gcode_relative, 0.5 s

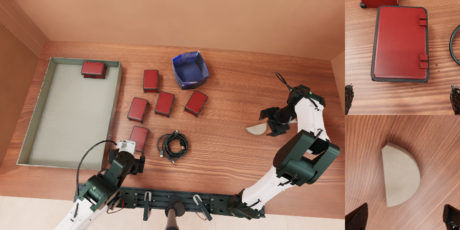R 338 -383 65, -9 17 -98, -94 -35 3, 72. L 178 185 80, 62 -11 -78, -16 -99 1, 91. Camera 74 20 893, 33 1 -94, 7 -100 1

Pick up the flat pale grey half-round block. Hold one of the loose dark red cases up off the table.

T1 G91 G1 X-1.4 Y0.7 Z-0.4 A0.0 B0.0 C0.0 S70.7
T2 G91 G1 X0.2 Y0.3 Z0.1 A0.1 B-0.1 C0.1 S91.2
